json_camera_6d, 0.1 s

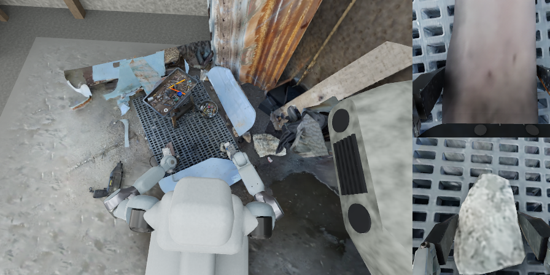R 142 87 1556, -25 -17 95, 85 -52 13, 69. L -269 156 1522, -13 1 99, 94 -31 13, 92. Camera 1501, 2 -34 -94
{"right": {"position": [0.142, 0.087, 1.556], "rotation": [-0.472, -0.838, -0.275, 0.846, -0.518, 0.127], "gripper": 0.069}, "left": {"position": [-0.269, 0.156, 1.522], "rotation": [-0.304, -0.952, -0.032, 0.943, -0.306, 0.132], "gripper": 0.092}}

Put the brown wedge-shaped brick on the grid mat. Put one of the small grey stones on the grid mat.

{"right": {"position": [0.140, 0.087, 1.557], "rotation": [-0.473, -0.837, -0.275, 0.846, -0.519, 0.127], "gripper": 0.082}, "left": {"position": [-0.269, 0.158, 1.523], "rotation": [-0.305, -0.952, -0.024, 0.943, -0.305, 0.134], "gripper": 0.101}}
